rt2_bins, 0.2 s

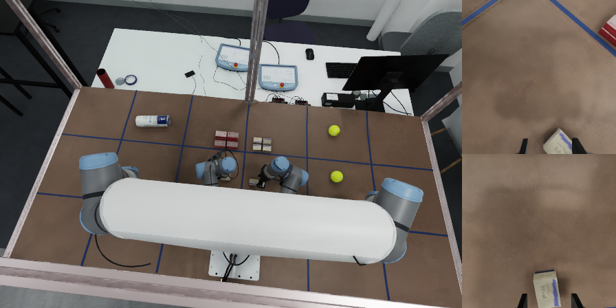R 393 -103 71, 3 25 -97, -99 15 1, 55. L 408 123 64, 18 17 -97, 72 -70 1, 54. Camera -162 29 1573, 43 3 -90, 9 -100 1

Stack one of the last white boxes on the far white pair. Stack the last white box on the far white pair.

0 128 128 128 128 128 133 95 129 124 130 101 147 177 95
